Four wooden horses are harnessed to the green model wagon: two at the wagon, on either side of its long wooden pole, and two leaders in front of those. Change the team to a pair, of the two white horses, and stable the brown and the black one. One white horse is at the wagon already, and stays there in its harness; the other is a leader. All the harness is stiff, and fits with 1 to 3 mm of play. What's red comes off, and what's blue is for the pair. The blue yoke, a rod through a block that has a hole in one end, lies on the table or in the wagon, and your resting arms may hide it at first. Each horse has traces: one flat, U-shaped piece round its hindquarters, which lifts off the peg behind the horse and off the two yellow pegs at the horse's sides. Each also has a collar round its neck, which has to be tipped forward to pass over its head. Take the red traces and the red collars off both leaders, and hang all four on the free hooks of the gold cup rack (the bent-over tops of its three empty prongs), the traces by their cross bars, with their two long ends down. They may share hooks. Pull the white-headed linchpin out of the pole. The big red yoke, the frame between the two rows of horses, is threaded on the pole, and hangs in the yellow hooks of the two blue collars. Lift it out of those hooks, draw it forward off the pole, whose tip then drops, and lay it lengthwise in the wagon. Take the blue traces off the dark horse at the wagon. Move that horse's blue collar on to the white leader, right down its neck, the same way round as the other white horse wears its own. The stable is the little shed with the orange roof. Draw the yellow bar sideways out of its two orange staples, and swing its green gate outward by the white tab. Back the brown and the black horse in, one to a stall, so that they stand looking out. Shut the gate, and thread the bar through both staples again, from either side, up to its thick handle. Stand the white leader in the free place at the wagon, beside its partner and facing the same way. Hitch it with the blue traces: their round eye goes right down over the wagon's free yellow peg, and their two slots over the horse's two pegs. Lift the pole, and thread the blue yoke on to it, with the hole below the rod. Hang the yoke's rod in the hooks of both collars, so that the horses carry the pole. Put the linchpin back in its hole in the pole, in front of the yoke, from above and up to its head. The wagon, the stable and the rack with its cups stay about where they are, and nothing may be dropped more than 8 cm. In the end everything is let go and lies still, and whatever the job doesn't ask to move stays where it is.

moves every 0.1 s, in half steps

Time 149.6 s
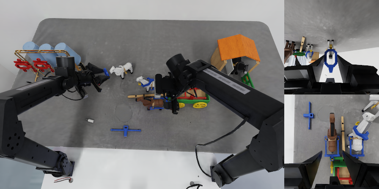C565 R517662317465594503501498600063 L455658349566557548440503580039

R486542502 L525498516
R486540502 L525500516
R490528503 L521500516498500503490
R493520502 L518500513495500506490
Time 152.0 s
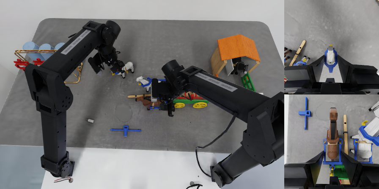C565 R515669317464593502500498600051 L466660357512599506439503579039

L501518496494500508490
L499516494495500506490
L499518494495500506490
L500520497495500506490
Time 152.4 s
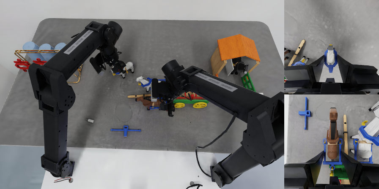C565 R515669317464593502500498600051 L467662357512599505439503579039

L498518496495500506490
L498510493496500505490
L495508494
L495508494
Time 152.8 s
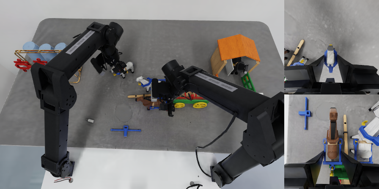C565 R515669317464593502500498600051 L467663358511599505439503579039

L495506494
L494506491496502505490
L496506492
L496506495
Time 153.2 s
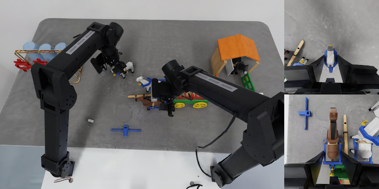C565 R515669317464593502500498600051 L467663357510599505439503579039

L498506496
L498504496
L498504496
hold
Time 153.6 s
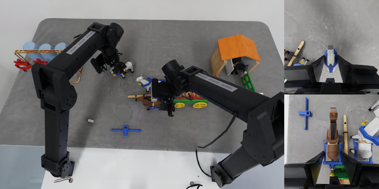C565 R515669317464593502500498600051 L466664357510599504439503579039

hold
hold
hold
R502492501 L500500500500500500514
R502480501 L500500500500500500510
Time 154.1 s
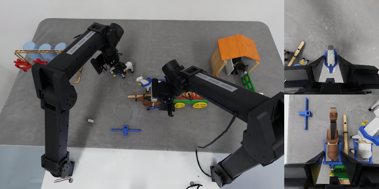C565 R515669317464593502500498600051 L466664357509600503439503579045

R501472498 L500500500500500500506
R501464498
R508454499 L500470500
R513446500 L498442499503502500500
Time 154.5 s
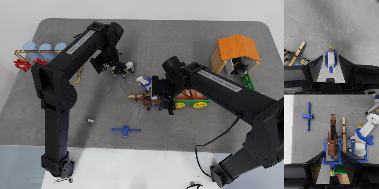C565 R515663317464593502500498600051 L466661357509600503439503579048

R517456500 L510428497503518500500
R519468502 L521430496504534501500
R542476511 L523448492503538502500
R560476523 L520464490502536501500
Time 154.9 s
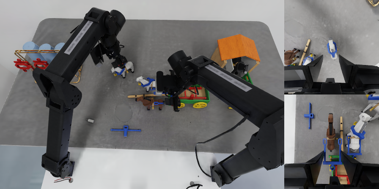C565 R521658319465594502501498600051 L470649357510599505455500589048

R564478525 L513474492503530500500
R560478523 L515476494506528499500
R563480523 L519474494510530497500
R562482521 L521474496510530497500
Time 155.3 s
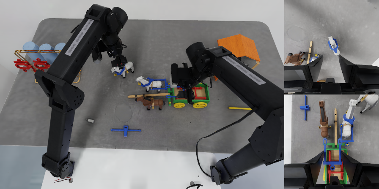C565 R533656325465594503502497600051 L472645356511599506472497596048

R560482520 L520472497512530497500
R562482521 L520472497512530497500
R561482519 L518474499512528497500
R561482519 L518476499511528498500
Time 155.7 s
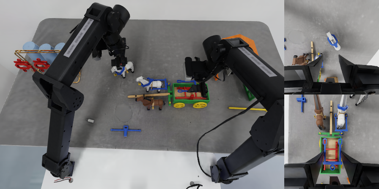C565 R545654331465594503501497600051 L475642355513599510490491599048

R563480520 L518474499511530498500
R560482520 L518474496511530498500
R532486507 L519476494511534498500
R506490495 L523472492513540500500
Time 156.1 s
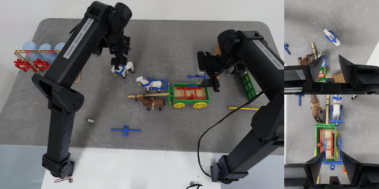C565 R555652335465594503501497600051 L478638354515598512510486599048

R496492492 L526470492513544500500
R498492493 L526472492512544501500
R498494496 L523480490512544504500
R500496497 L521484488512544504500
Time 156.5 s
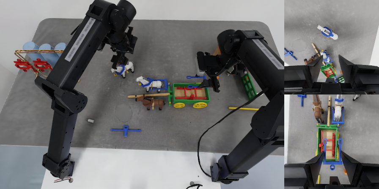C565 R554652334464593502500498600051 L483635352517598514537481591048

L522482491513546502500
L522478491514546501500
L524478491514546501500
L524478491513544502500
